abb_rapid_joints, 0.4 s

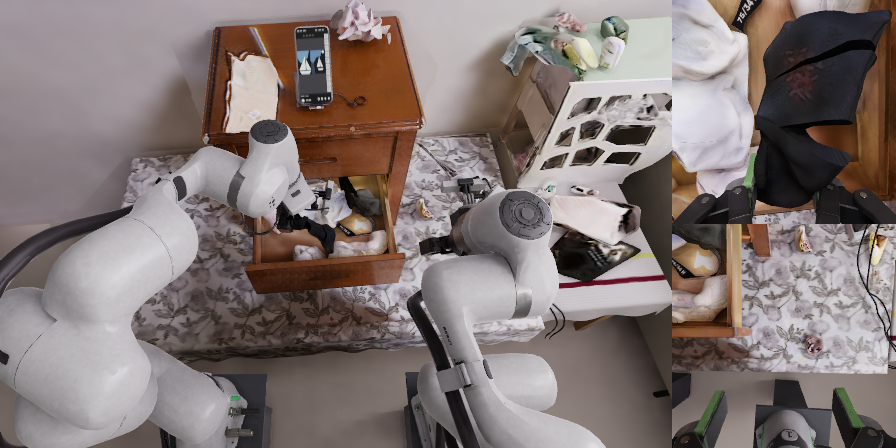R joints 3 -73 5 -159 4 104 1, 266 -269 406, 31 2 -95, 10 -100 2, 90. L joints -29 -15 1 -136 1 122 69, 409 92 283, 2 0 -100, -100 9 -2, 45. Camera -104 -31 1187, 48 1 -87, -1 -100 -1
T_ROB_R: MoveAbsJ [3.1,-72.6,4.6,-158.6,4.0,104.5,0.9], vmax, fine, tool0;
T_ROB_R: g_MoveTo 90.4;
T_ROB_L: MoveAbsJ [-29.1,-14.6,1.1,-135.9,0.7,122.5,68.7], vmax, fine, tool0;
T_ROB_L: g_MoveTo 45.3;

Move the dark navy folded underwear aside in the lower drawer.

T_ROB_R: MoveAbsJ [3.5,-73.7,3.2,-157.8,4.0,102.2,-0.5], vmax, fine, tool0;
T_ROB_R: g_MoveTo 90.5;
T_ROB_L: MoveAbsJ [-29.2,-14.9,0.7,-134.9,0.0,120.2,67.0], vmax, fine, tool0;
T_ROB_L: g_MoveTo 5.6;
